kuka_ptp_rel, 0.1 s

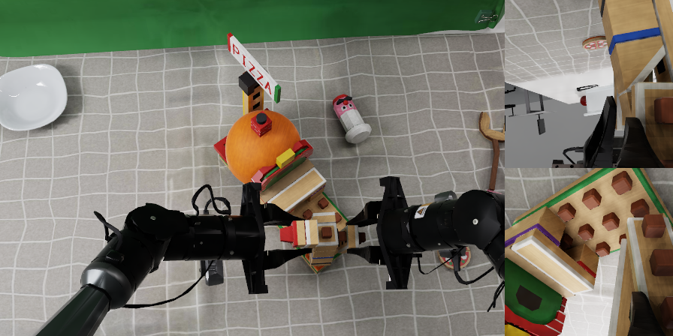R joints 13 88 -60 34 52 86, 307 -122 129, 18 49 -85, -98 6 -17, 31. L joints -27 103 -64 -81 49 -54, 309 -38 145, 7 -88 -47, 99 -1 17, 31. Camera 94 41 929, 38 -3 -92, -7 -100 0

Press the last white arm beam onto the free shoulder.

R: PTP_REL {A1 -0.31, A2 0.00, A3 -0.35, A4 -0.07, A5 0.54, A6 -0.20}
R: GRIP(17.6)
L: GRIP(17.5)
